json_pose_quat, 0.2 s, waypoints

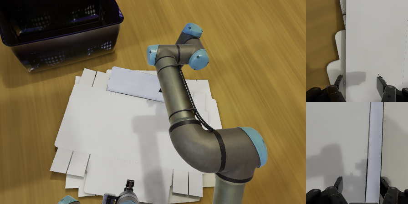R 697 -256 143, -27 26 -93, 94 -14 -31, 67. L 237 -82 56, 31 -7 -95, 93 -21 32, 62. Camera 136 -5 1114, 43 -18 -88, -8 -98 16
{"right": {"position": [0.697, -0.256, 0.143], "rotation": [0.191, -0.754, -0.628, 0.021], "gripper": 0.067}, "left": {"position": [0.237, -0.082, 0.056], "rotation": [0.125, 0.770, 0.617, 0.100], "gripper": 0.062}}

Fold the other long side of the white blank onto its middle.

{"right": {"rotation": [0.190, -0.753, -0.629, 0.022]}, "left": {"position": [0.237, -0.082, 0.053], "rotation": [0.127, 0.770, 0.617, 0.102]}}
